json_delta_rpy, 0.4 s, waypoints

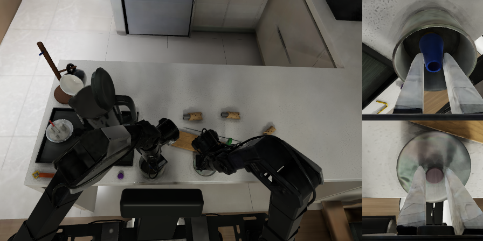R 272 -176 51, 31 2 -95, 2 -100 -1, 22. L 268 24 68, 4 -5 -100, -75 -66 0, 21. Camera -5 -3 871, 48 -9 -87, -2 -100 9

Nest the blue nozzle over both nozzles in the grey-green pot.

{"right": {"position": {"x": -0.1, "y": -0.2, "z": 0.0}, "grip": 0.10}, "left": {"position": {"x": -0.3, "y": 2.3, "z": -15.6}, "rotation": {"roll": -0.1, "pitch": 0.3, "yaw": 0.1}, "grip": 0.11}}
